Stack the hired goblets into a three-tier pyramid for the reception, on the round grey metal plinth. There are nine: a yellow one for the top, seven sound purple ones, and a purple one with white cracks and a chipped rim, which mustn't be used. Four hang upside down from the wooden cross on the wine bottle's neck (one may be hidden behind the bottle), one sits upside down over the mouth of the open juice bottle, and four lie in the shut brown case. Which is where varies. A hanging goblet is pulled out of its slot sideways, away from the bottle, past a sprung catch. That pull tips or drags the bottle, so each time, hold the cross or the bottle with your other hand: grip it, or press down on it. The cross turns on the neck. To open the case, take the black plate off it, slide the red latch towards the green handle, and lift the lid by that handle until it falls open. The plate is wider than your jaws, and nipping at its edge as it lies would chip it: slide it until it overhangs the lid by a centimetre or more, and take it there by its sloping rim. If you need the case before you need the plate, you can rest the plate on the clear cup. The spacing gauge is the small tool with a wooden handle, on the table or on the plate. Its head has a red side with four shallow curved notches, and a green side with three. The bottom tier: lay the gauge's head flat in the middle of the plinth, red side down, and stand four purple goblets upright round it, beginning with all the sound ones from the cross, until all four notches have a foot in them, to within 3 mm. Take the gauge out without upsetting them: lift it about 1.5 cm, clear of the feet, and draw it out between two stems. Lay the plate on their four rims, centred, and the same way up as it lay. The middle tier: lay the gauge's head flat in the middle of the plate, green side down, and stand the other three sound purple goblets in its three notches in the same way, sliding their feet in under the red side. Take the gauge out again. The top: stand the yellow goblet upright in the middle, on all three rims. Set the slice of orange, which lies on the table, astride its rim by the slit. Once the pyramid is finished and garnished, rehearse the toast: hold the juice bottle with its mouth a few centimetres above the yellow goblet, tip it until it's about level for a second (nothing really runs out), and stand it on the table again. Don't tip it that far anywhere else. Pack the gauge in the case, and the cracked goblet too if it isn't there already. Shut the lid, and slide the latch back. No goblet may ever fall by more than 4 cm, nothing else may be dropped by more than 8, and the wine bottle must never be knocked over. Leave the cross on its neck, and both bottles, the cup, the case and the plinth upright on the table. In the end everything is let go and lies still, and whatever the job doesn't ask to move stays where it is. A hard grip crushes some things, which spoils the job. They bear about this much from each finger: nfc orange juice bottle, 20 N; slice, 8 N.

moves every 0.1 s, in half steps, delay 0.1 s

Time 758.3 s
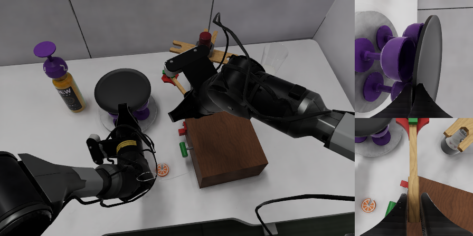C559 R508621331478587545587496550011 L467647344481535592493406534004

L500490504
L502494502
L502496502
hold
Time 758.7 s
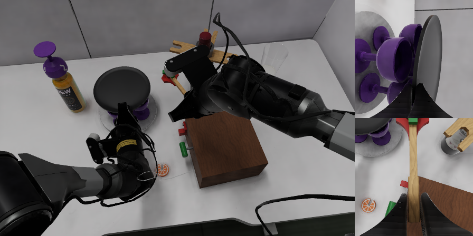C559 R508621331478587545587496550011 L466646344480533592493406533004

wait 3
R481490508493504513490 L502508498
R462480517488506527490 L504516498
R450470524483508537490 L504522498498500500497
R443470527480508540490 L502524498
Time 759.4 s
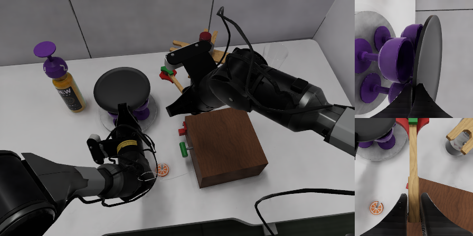C559 R506619333473586542588505547011 L466647344480533592493406532004

R445470525480506542490 L502518498
R445470525480506542490 L502514498
R448470523480504542490 L502510498
R448470523480504542490 L502510500
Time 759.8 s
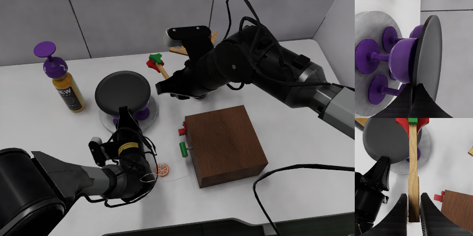C559 R498615337455583534587530540011 L466650344480534592492406533004

R450468522480502544490 L502506500
R452466520480502544490
R452464518482502545490
R454464518482502545490
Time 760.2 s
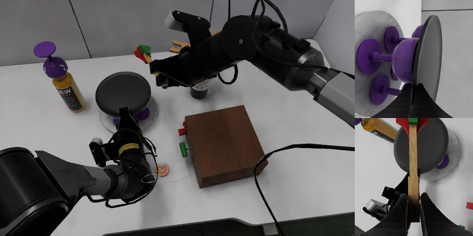C559 R491611339438574526578554532011 L466651344480534592492406533004

R454462518482500545490
R456460518482500545490
R456458516482500545490 L500502498498502502514
R459456514482500545490 L500500498498502502510
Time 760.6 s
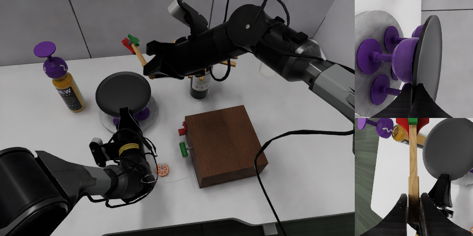C559 R484606342422560520563574522011 L466651344480534592493406533005

R458452516484500547490 L500502498498500502506
R458450518486500547490
R456450518486500547490 L501498488
R458450518486500547490 L502496476
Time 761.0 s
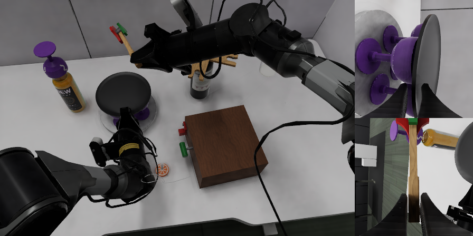C559 R478600345410541517543589512011 L467651344480533592493406533014

R456450518487500549490 L503492466
R454450518488500547490 L502488458
R467462511493500533490 L499476468502504498517
R480474504498498520490 L496462480506510497517
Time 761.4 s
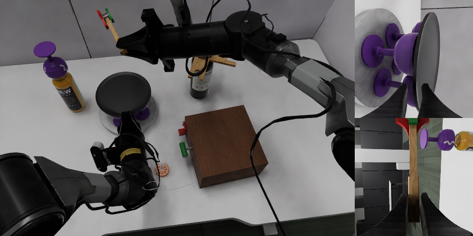C559 R472594348404520517521598502011 L468649340481534592493406533017

R488484497503496508490 L490442501513518493509
R491488493504494504490 L490426517517524491500
R491490491504494504490 L490438521515520491500
R491490491504494504490 L494438520515522491500
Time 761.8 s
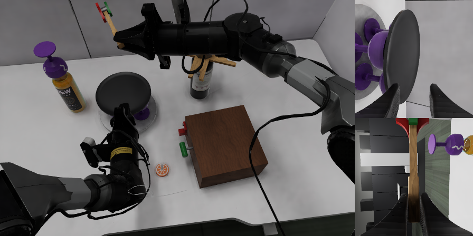C559 R471592350403516519517599501011 L467639341490526596493404526030

R493494489504494502490 L494434518515526491500
R493494491 L497438514515526491500
R497496492 L495432514515526491500
R499498494 L495428510515526491500
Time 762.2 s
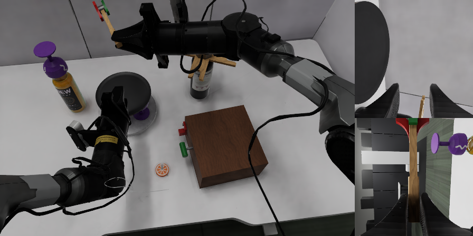C559 R470591349403515517515599503011 L466628345504516599491402517030

L495430508515524493500
L493428505514524495500
L491426505514524495500
L488422503514526495500
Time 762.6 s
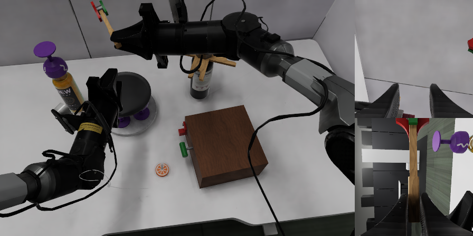C559 R470591349402514516515599503011 L465615347517505598489401507030

L490428503512524497500
L492436503510522499500
L494446503508518499500
L494452503508514497500
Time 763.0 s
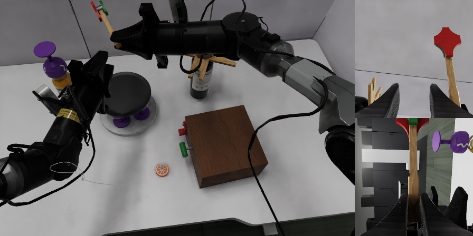C559 R470591349402514516515599503011 L463603348529497596488401501030

L496464502504510496500
L498470502502508496500
L498474504502506498500
L498474504502506498500
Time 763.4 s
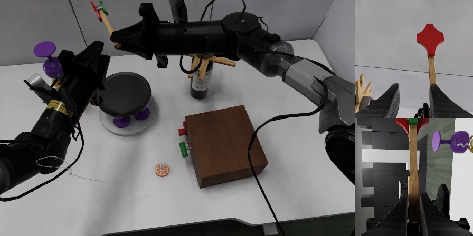C559 R470591349402514516515599503011 L462598349534494594487401498030

L498476504502506496500
L498476504500506496500
L498476504
L498476504502504498500
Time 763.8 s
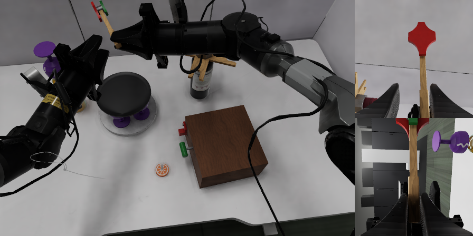C559 R470591349402515516515599503011 L462595350538492592486401497030

L498484502
L498488500
L498492500
L496492500
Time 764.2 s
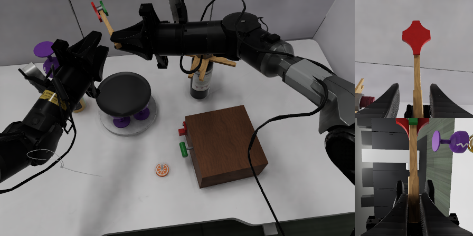C559 R470591349402515516515599503011 L462593350539491592486401497030

L496492500
L496492500
L498492500
L498494500
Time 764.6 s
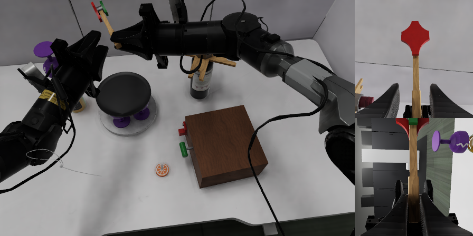C559 R470591349402515516515599503011 L462593350539491592485401496030

hold
hold
hold
hold
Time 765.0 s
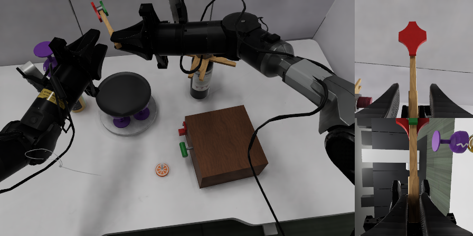C559 R470591349402515516515599503011 L462592350539491592485401496030

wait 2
L505500514498498498500
L510500527
L510502525
L511512529
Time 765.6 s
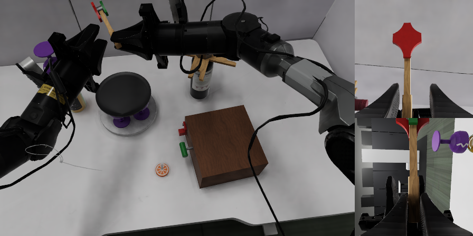C559 R470591349402515516515599503011 L462590352538489592484401495030

L512516527
L514514527
L510514521
L510514519496498502500
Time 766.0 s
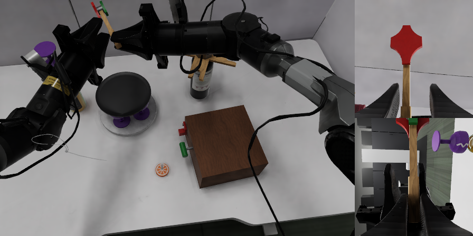C559 R470591349402515516515599503011 L463590356538490592484401495030

L510516519
L510516521
L512516521
L510514517
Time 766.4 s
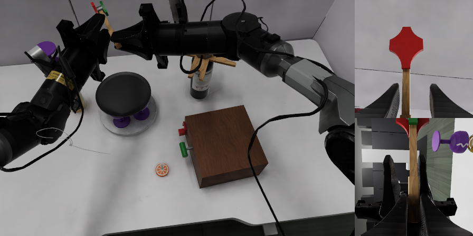C559 R470591349402515516515599503011 L464590359537490592484401496030

L509516511
L505516507
L506516505
L506516505
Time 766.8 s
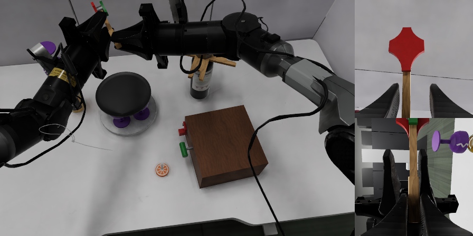C559 R470591349402515516515599503011 L464590360537490592484401496030

L506516505
L504512502
L502506502500498500470
L502502500500498500470
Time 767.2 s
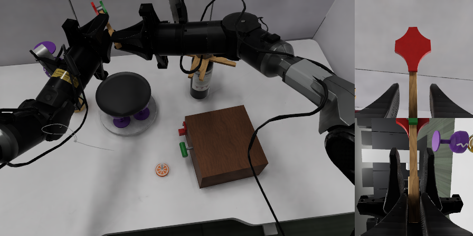C559 R470591349402515516515599503011 L465592361537491593485401497023

L500500500500498500484
L500500500500500500493
L500500500500500500493
L500500500500500500493
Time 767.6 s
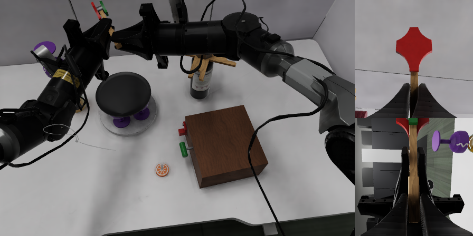C559 R470591349402515516515599503011 L465592361536492593485401497008

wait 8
R500500502500500500514
R500500500500500500514
R500500500500500500511
L500496498
R500504502 L500494498
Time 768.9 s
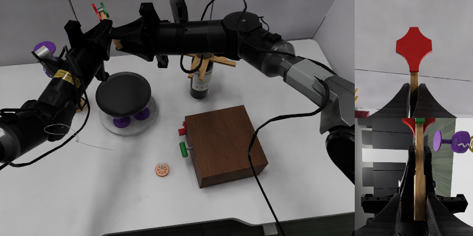C559 R470591349402514516515599504023 L465593361536493593485401498008

R498504502 L500494498
R498504502 L500494498
R500504502 L500494498
R522500498 L500494498
R547498496 L500494498
R559498491 L500496500
R565496490 L498496500
R543498492 L500496500501498514493
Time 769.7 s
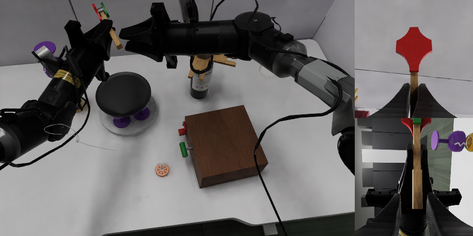C559 R475590348402515517515599503023 L465593361536493593485401498008

R523500492 L502498500499494530493
R509502495 L502502500496494544493
R505502494 L502504500495494550493
R504502496 L502506498495496550493
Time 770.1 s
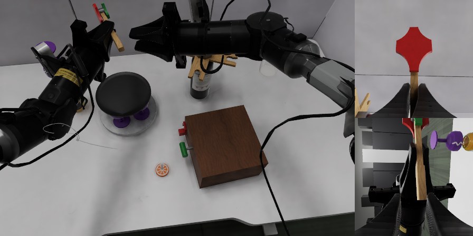C559 R480590348402514517515599504023 L466594361535498594498400498008

R504502496 L502508496493498550493
R504502496 L501510494493500550493
R504502498 L501512492491502549493
L501514490491504549493
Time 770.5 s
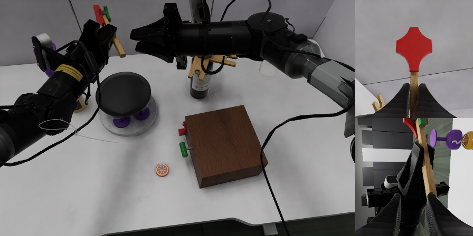C559 R480590347402514516515599504023 L466596360533512594529404502008

L503516490491508549493
L503516488491510549493
L503518488491512549493
L501520486492516547493
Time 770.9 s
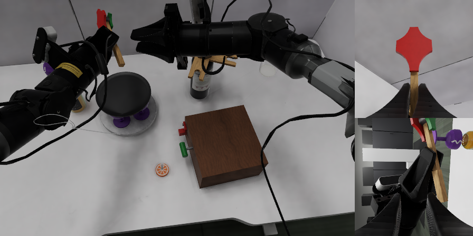C559 R480590347402514516515599504023 L466600358532526591554416505008

L499522486492518545493
L499524484492520545493
L499526484492522547493
L495526486492524545493
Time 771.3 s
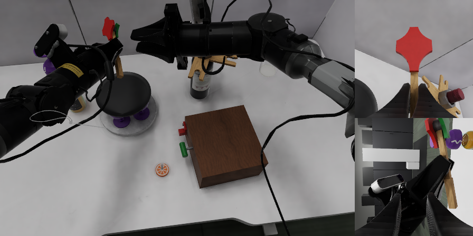C559 R480590347402514516515599504023 L468605356534539586573432502008

L495528486492526543493
L493530487494530542493
L495532488494532540493
L495536488495534538493
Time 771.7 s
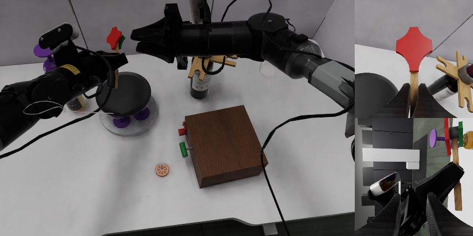C559 R480590347402514516515599504023 L467610353536550579587452491008

L497542488493534535493
L495552489493536535493
L493556491493538533493
L489560493493538532493
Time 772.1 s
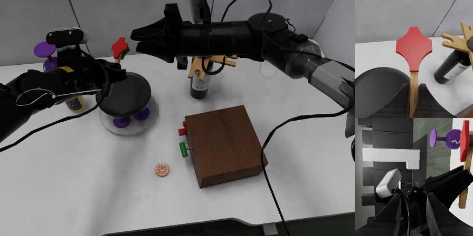C559 R480590347402514516515599504023 L466615351539559571592471474008

L486560495493540530493
L484566497495540528493
L480572496496542526493
L478572498496538522493
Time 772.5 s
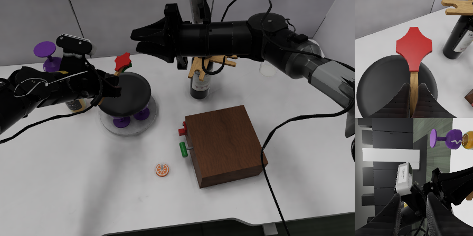C559 R480590347402514516515599504023 L463625350542567562588487454008

L478566498496534518493
L482556496497528512493
L486546495495522508493
L490538495496516504493
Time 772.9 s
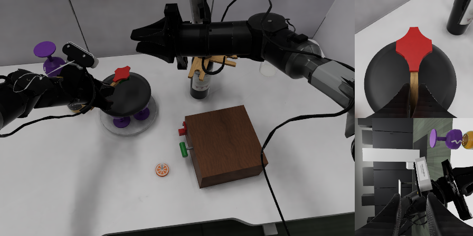C559 R480590347402514516515599504023 L459634351544571555580498439008

L495534493494512501493
L497528492494510499493
L497526492492508499493
L499526490492508499493
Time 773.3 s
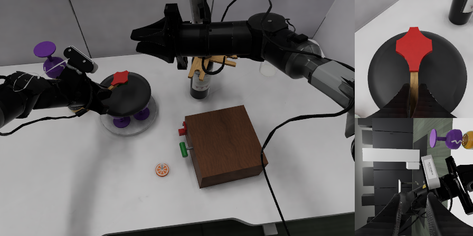C559 R480590347402514516515599504023 L456638352544572553576502435008

L499528490492508497493
L499526490492508497493
L501520490492506497493
L503516488492504495493
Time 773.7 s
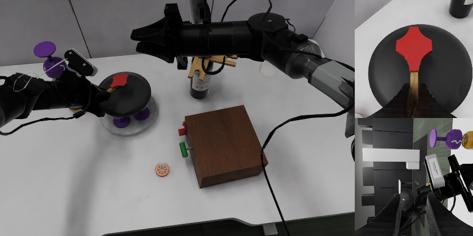C559 R480590347402514516515599504023 L455641352544573552574504433008

L505512488493504493493
L507510489493502493493
L507512489491502493493
L507512487491502493493
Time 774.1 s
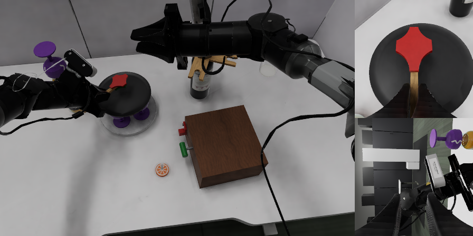C559 R480590347402514516515599504023 L455641352544573552573504432008

L505510488492502495493
L503506494494500497493
L502504496
hold
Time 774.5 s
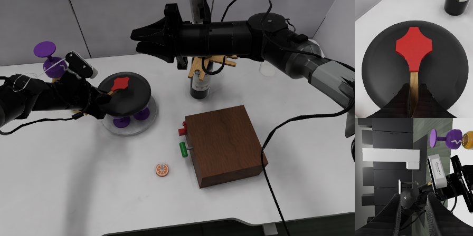C559 R480590347402514516515599504023 L455642351546574549573500431008

hold
hold
R491526487497496490477 L500512500
R482552474492490477477 L500522502
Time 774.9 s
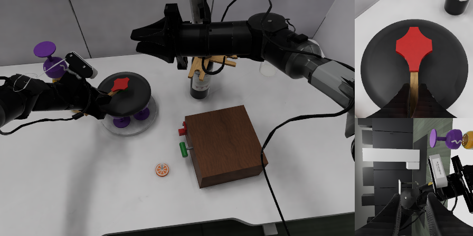C559 R480590347402514516515599504023 L455642350546574549573500432008

R482550474492490479490 L500522502
R481564470492488473500 L498524504
R481576468493486469500 L498524504504500500493
R483576468491488469500 L497522506
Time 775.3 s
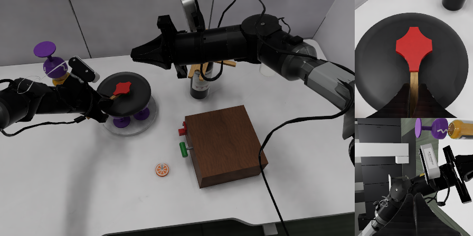C559 R479597343404525510526597501000 L456646350547575547572498430008

R487582467491488465500 L495514506
R489586467493488463500 L493506505
R492574473495488467500 L493502505
R496578474495488465500 L494500503
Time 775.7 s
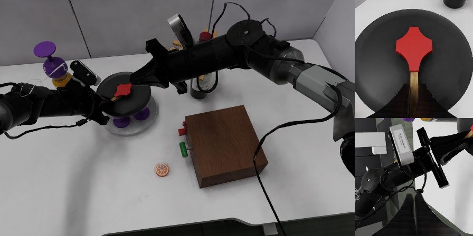C559 R477609337409542502542591500000 L456648350547574548572499430008

R501584472495490461500 L496500504
R500570476495492467500 L496500504
R504576476497492464500 L496502502
R510582477498492460500
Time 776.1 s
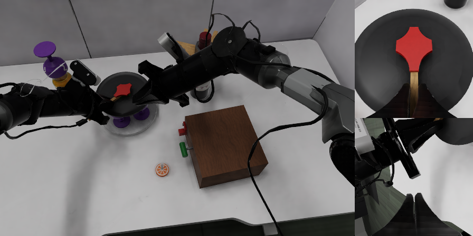C559 R478620332418558496558582500000 L456648350547574548572500431008

R509566485499494468500
R515570485501494464500 L498500500500498500523
R519576488504494458500 L498500500500500500523
R527584488506494452500 L500500500500500500516
